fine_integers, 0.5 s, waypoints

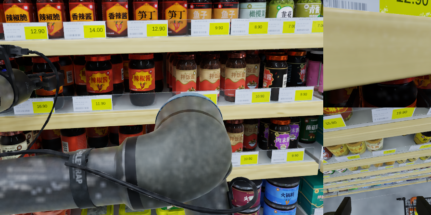R 371 -458 -124, 49 1 -87, -1 -100 -2, 88. L 417 818 86, 97 -24 2, -24 -97 1, 76. Camera -376 527 236, 96 2 -29, 2 -100 -1
37132,-45818,-12351,-30266,168,-7836,8756,41727,81838,8590,20634,-2430,21112,7593

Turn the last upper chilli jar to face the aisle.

37131,-45818,-12351,-30266,167,-7836,8760,41682,81926,8635,22459,1387,22984,7615
